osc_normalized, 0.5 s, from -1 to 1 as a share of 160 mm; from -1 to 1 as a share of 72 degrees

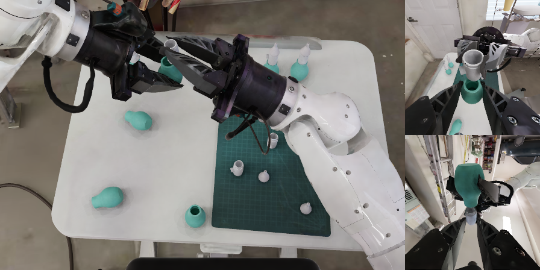R 434 69 333, 22 87 45, -97 23 3, 17. L 435 74 262, 8 -74 -67, -100 -9 -2, 37. Camera 0 0 855, 49 4 -87, 3 -100 -2

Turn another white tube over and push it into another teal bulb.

[0.003, 0.001, -0.003, 0.002, 0.001, -0.001, 1.00, -0.003, -0.006, -0.004, 0.000, -0.001, -0.001, 1.00]
